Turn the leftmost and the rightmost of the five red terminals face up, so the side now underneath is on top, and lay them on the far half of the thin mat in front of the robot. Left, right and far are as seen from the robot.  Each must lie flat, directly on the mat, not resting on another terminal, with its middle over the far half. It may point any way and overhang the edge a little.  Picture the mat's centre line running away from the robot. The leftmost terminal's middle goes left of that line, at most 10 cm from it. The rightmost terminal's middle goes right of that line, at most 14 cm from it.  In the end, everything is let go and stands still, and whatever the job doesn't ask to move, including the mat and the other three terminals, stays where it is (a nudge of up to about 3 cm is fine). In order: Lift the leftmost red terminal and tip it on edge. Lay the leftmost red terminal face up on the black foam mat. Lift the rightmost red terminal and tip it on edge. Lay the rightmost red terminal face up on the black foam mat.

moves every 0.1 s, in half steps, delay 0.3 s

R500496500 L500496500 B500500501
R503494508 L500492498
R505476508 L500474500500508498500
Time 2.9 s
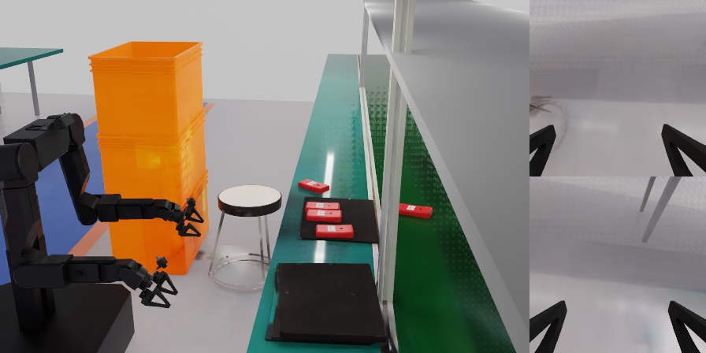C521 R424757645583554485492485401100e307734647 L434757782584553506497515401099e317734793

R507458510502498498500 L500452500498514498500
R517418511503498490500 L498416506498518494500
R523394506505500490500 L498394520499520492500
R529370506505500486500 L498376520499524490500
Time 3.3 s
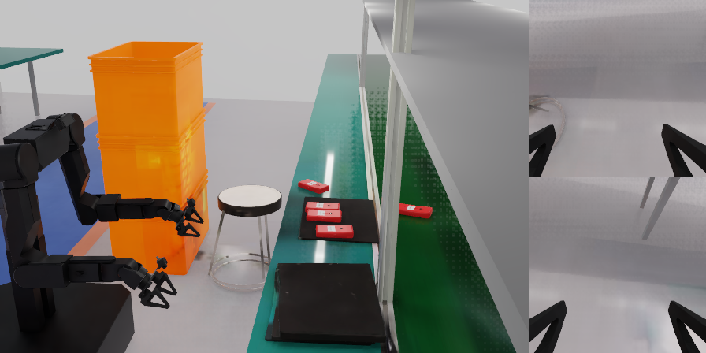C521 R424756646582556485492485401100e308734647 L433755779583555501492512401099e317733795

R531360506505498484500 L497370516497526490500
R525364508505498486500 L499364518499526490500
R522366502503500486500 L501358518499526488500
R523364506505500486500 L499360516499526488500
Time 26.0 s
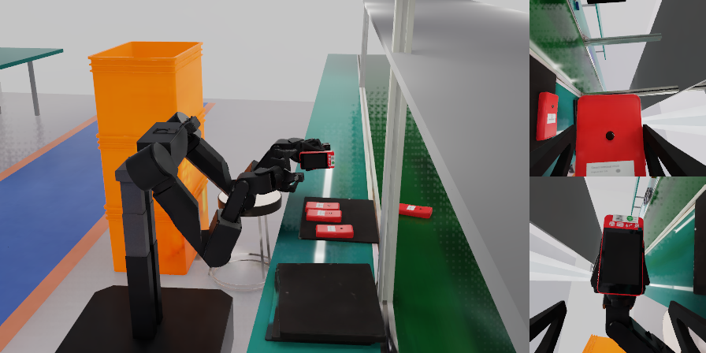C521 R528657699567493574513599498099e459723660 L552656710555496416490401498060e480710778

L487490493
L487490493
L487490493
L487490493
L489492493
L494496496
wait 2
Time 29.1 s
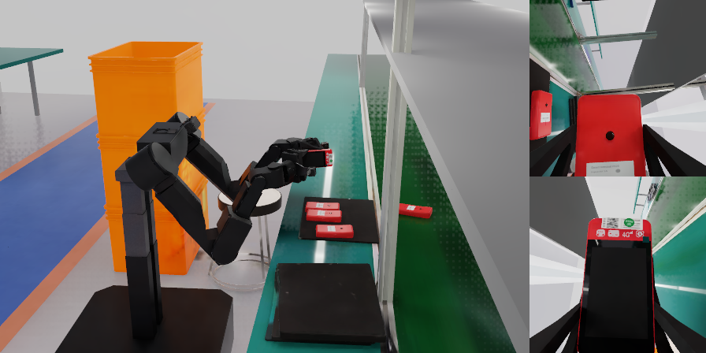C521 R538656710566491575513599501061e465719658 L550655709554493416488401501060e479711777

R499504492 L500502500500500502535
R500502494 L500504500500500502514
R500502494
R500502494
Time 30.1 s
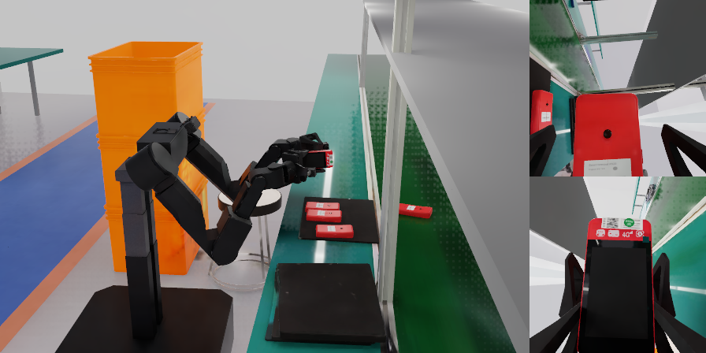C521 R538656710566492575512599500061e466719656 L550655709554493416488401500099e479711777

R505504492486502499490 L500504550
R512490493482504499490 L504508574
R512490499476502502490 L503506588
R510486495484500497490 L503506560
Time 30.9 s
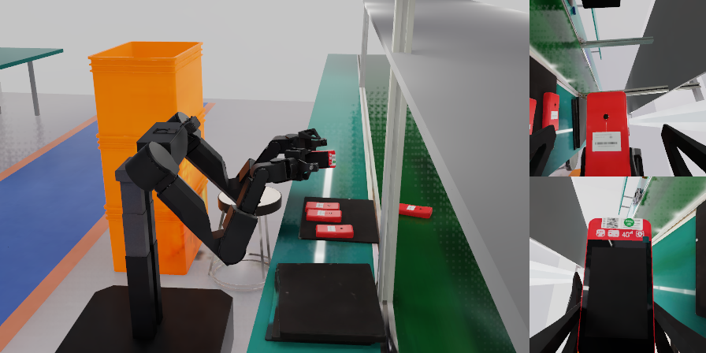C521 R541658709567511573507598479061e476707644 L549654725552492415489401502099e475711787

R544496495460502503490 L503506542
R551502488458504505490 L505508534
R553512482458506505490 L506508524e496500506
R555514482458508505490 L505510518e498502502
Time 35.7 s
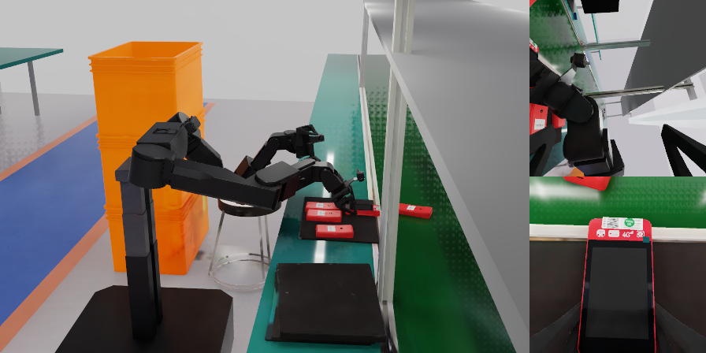C521 R580702701561579492487500401061e501656654 L549654736554492416488401502099e472711793

R496506506
R496506506
R496506506
R496506504
R496506504
R496506504
R496506504
R496504504
R496504504500500500518
R496504504500500500518
R496504504500500502517
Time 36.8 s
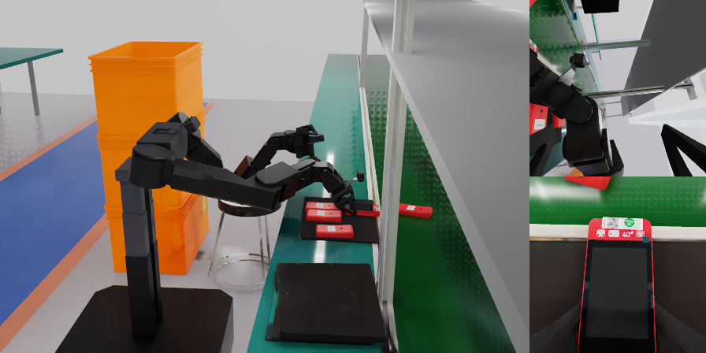C521 R580702701561579492487500401061e501657654 L549654736554492416488401502099e472711793

R498506498
R498506496
R498506494
R498506494
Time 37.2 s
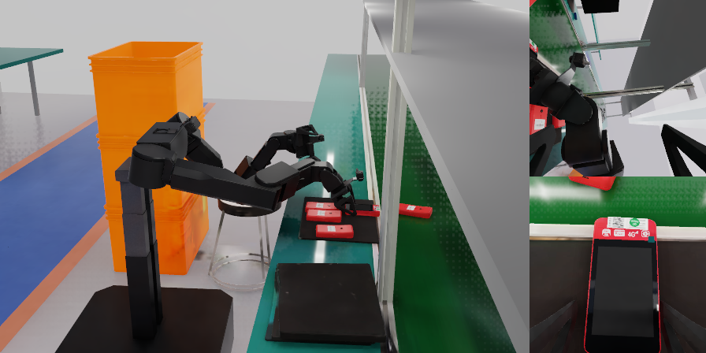C521 R580702703561579493488500401078e501657654 L549654736554492416488401502099e472711793

R498500494
R498496496
R496472494
R494448494
R491424489
R493402481500498494500
R486416451497498492519
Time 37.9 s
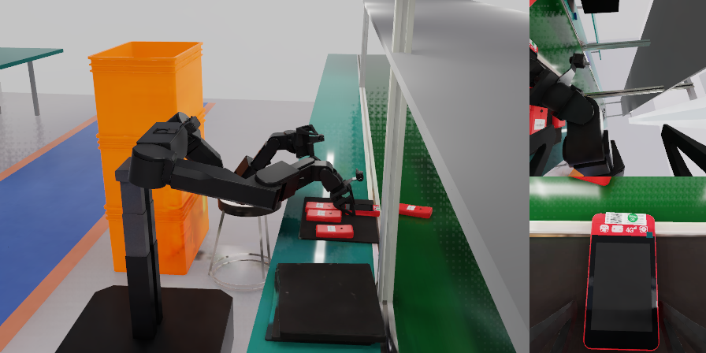C521 R578701703558581493487501401078e501654653 L549654736554492416488401502099e472711793

R475442432498498494519
R469466432498496498510
R467474434
R463474437
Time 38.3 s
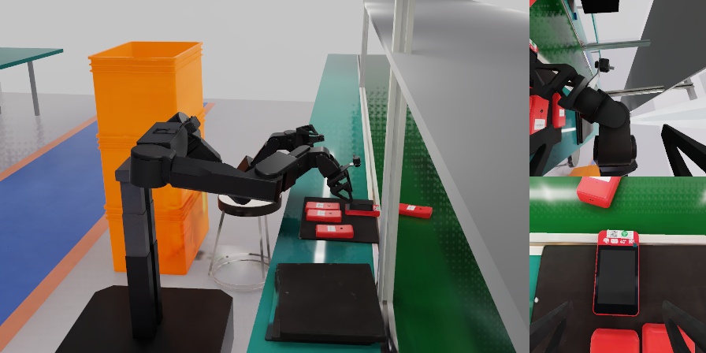C521 R574687698560580494488502401095e500648646 L549654736554492416488401502099e472711793

R461480433498496498500
R474484448
R474484446e480500441
R467486440498496498500e473504434
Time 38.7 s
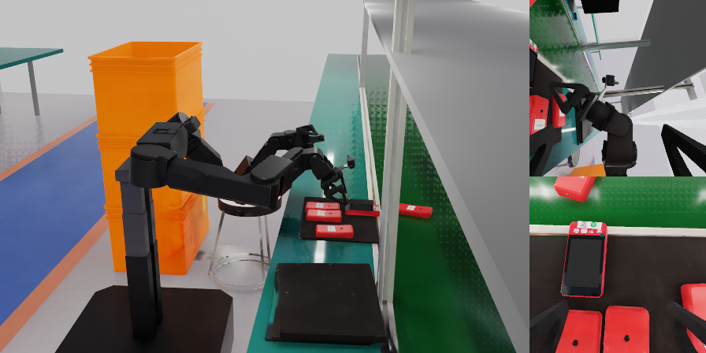C521 R567686685560580495489502401096e497646631 L549654736554492416488401502099e472711793

R459494429
R469504438
R470508448
R471506454500496500500
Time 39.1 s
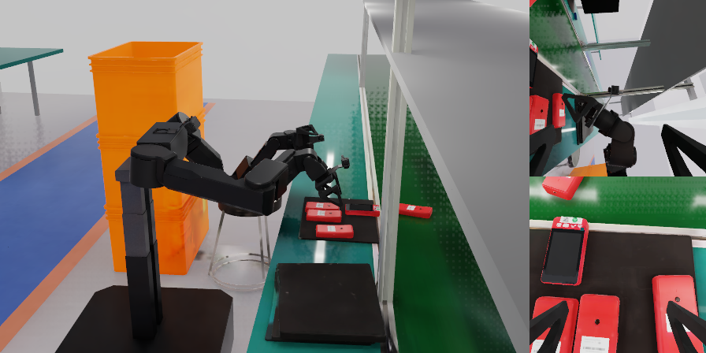C521 R561683674561579494491500400096e493647620 L549654737554492416488401502099e472711793

R470508444
R478508442
R484502469
R488506479
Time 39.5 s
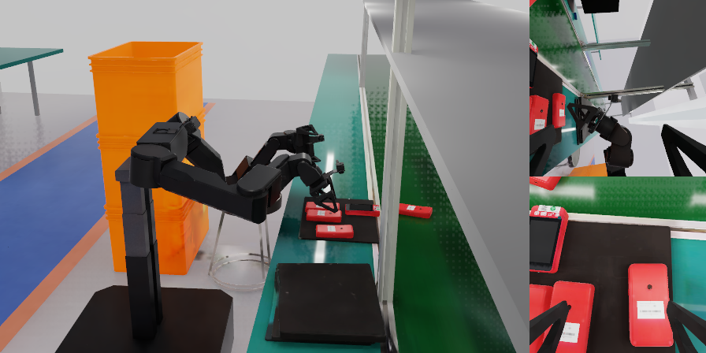C521 R557684666561579495492500400096e488647611 L549654736554492416488401502099e472711793

R492512477500498500500
R492516469
R491512467
R494506478
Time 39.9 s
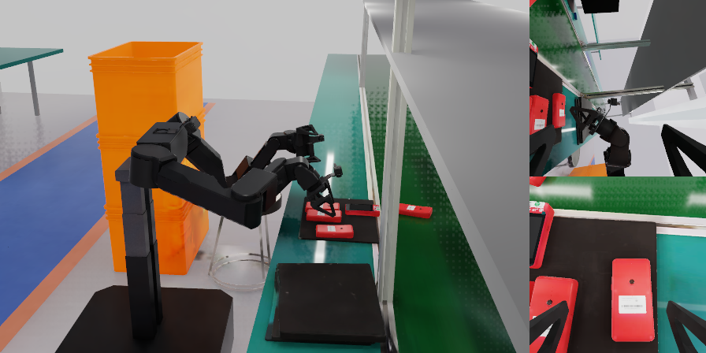C521 R555686662562578496493500400096e485649606 L549654736554492416488401502099e472711793

R499508486
R501514488
R503516486
R503510486
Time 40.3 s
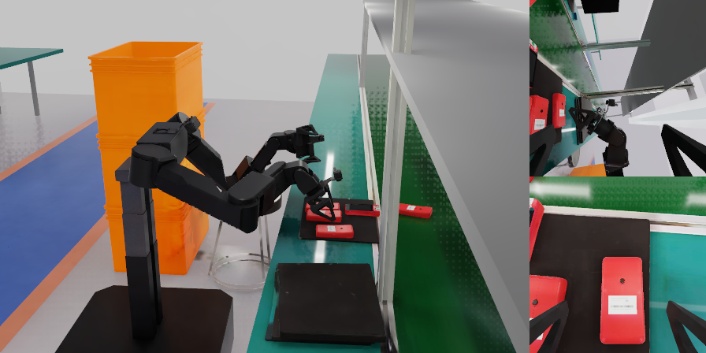C521 R555687660562578496494500400096e483650604 L549654736554492416488401502099e472711793

R503506486
R501504488
R499506488
R499506488
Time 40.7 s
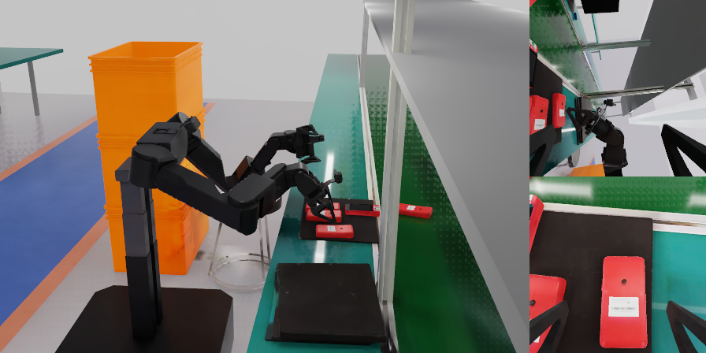C521 R556688660562578496494500400096e483651604 L549654736554492416488401502099e472711793

R499504488
R499504490
R499504488
R499504488
R499504488
R499502490
R499504488
R499502488
R499502490
R499502490
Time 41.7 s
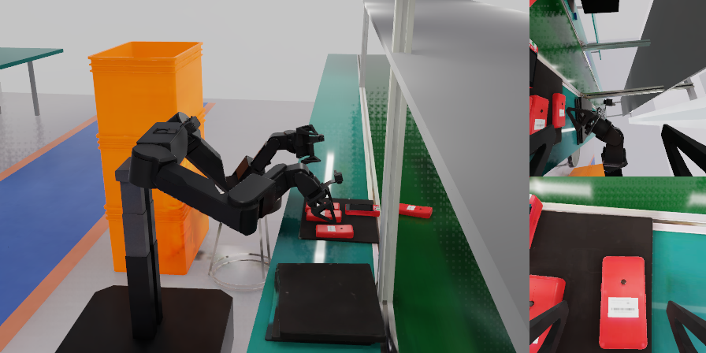C521 R556689660562578496494500400096e483651604 L549654736554492416488401502099e472711793

R499502490
R499502490
R499502490
R499502490
R501502492
R500500496
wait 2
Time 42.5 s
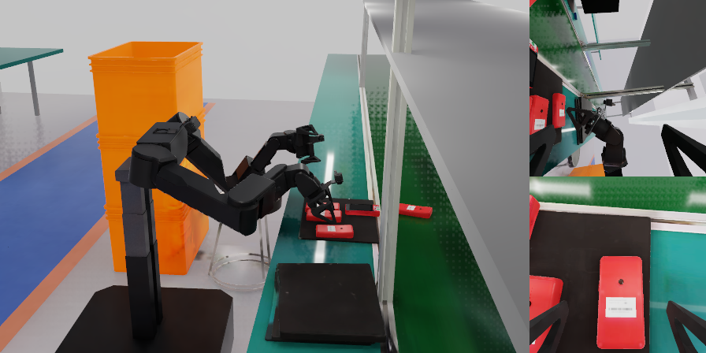C521 R556689659562579496493500400096e483652604 L549654736554492416488401502099e472711793

hold
R500502500
R500504498
R506514498
R510522495
R517534493
R524538496
R528542498
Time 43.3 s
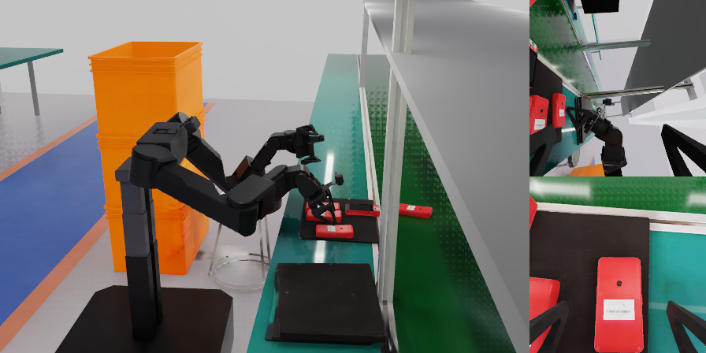C521 R557691658562578496493500400096e483654603 L549654736554492416488401502099e472711793

R528540504
R525532510
R521526508
R513514507
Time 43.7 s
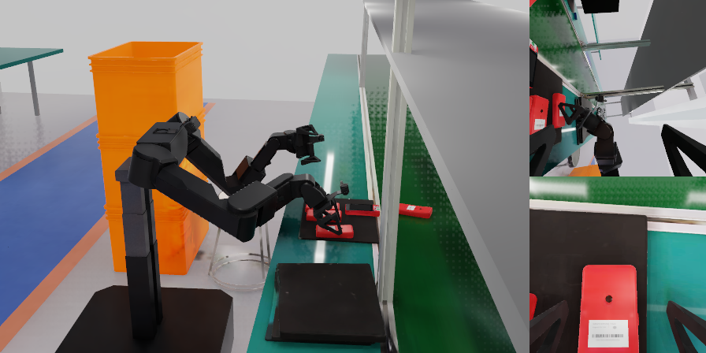C521 R562699656562579495493500400096e483657604 L549654736554492416488401502099e472711793

R507508510
R503502512500500500460
R501500512500498500460
R501500514500498500460
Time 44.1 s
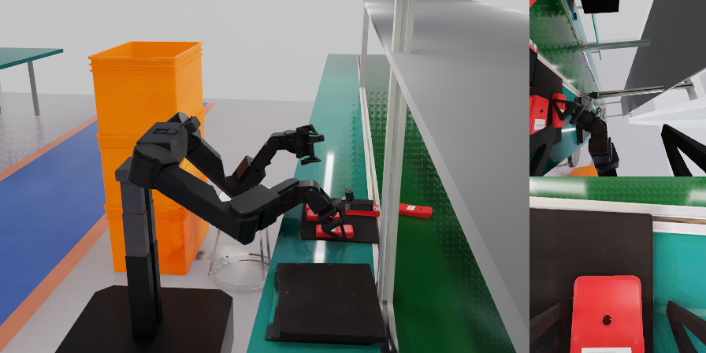C521 R564702655561579495492499400089e484659606 L549654736554492416488401502099e472711793

R501500508500500500460
R501500508500498500460
R501500508500498500460
R500498506 L500500498
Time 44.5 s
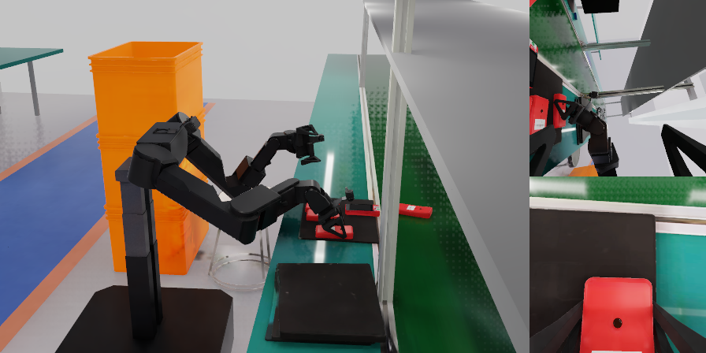C521 R564702656561579495492500400061e484660606 L549654736554492416488401502099e472711793

R500494506
R501480508 L498502494
R501466508 L495502488
R501448510506498494490 L488502479
R507428510509498485490 L482500473
R505414512516496479490 L473500460
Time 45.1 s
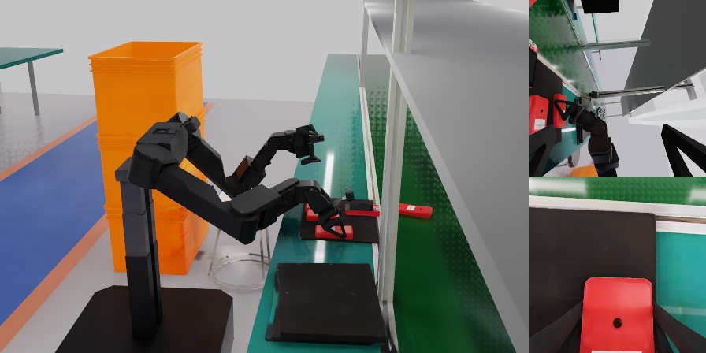C521 R564702656559580495492500400061e483659606 L549654736554492416488401502099e472711792

R505410510522496476490 L464502445
R497428514530496478490 L461504439
R489450517535494481490e470554478 L459502439
R480478522537494489490e469570484 L457498439
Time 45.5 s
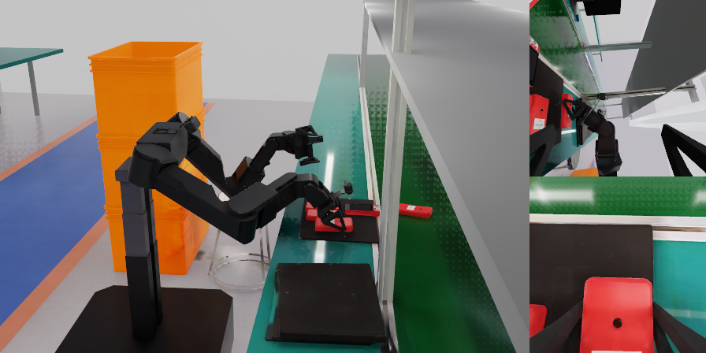C521 R564688657569573505493514401061e480662602 L546655731556493417489401501099e472713789

R482482521540494493490 L457498437
R484466523540494493490 L457498437
R485456517539496491490 L455500439
R483456519537494491490 L455500439
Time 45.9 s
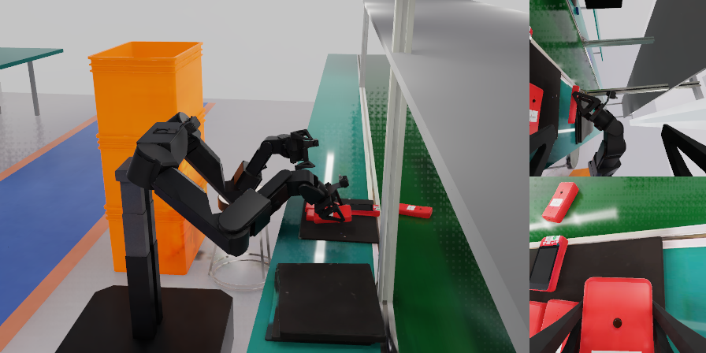C521 R562686660571566524497537407061e475670599 L542656723556493417489401501099e471715784

R482456521538494493490 L455498439e494518448
R482448523539494491490 L455498439e494518446
R482440525539494491490 L453496439498506496500
R480440532540492493490 L456498443
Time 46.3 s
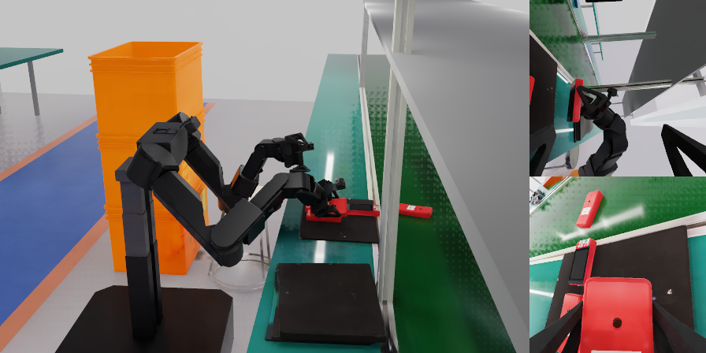C521 R558680662572554544500564423061e470680598 L536657712556494417489401500099e471718777

R482436531539492491490 L458498443
R482436529539492491490e497554538 L456496443
R480440528539494491490e499556544 L458496445
R478442530541494491490 L462496451
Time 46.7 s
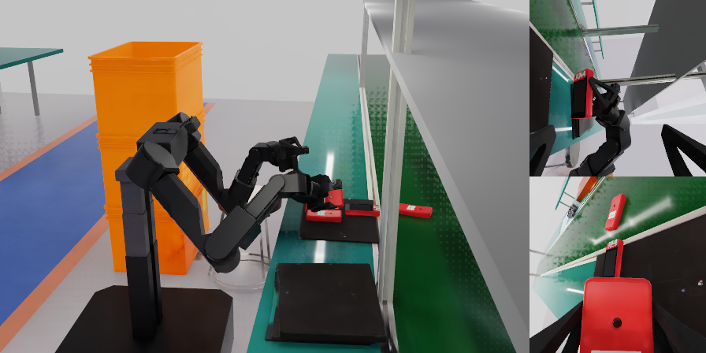C521 R555672665571540558503580441061e467688601 L531658704555494417489401500099e471720770

R478446526540492493490 L464496455
R481450519540494493490 L475496460
R483454519538496493490 L481494463
R485470517524496494490 L488494475
